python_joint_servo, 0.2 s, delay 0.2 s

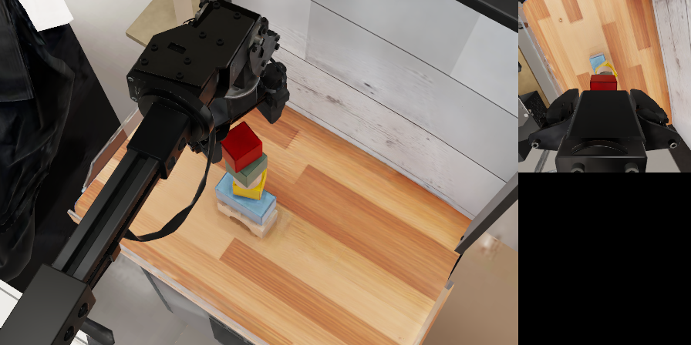R joints 9 0 8 1 82 -64, 293 38 201, 2 0 -100, 94 -33 2, 56. Camera 79 -120 773, 31 19 -93, 54 -84 0
arm.servo_j([0.151, -0.005, 0.147, 0.019, 1.431, -1.110])
arm.gripper.move(0.056)

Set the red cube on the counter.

arm.servo_j([0.148, 0.021, 0.247, 0.022, 1.313, -1.114])
